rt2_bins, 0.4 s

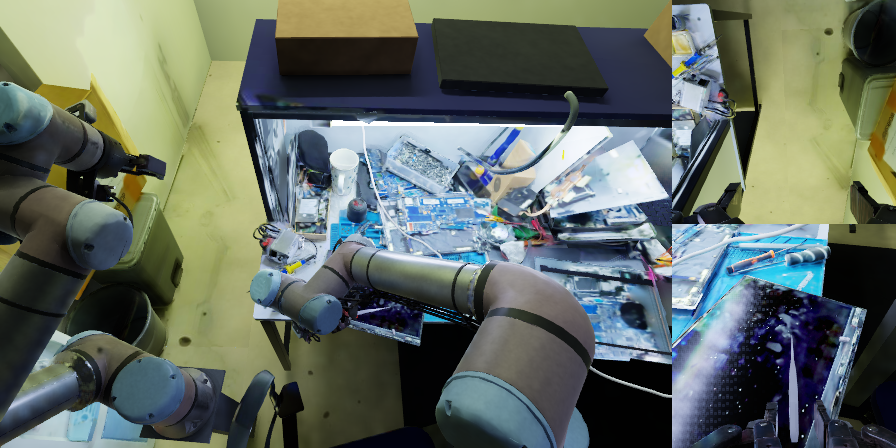R 248 2 47, 16 -59 -79, -97 -26 0, 33. L 372 456 414, 46 2 -89, -2 100 1, 87. Camera -85 32 992, 54 3 -84, 8 -100 2

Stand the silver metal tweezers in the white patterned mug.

0 129 125 124 128 128 128 203 128 128 128 128 128 128 1
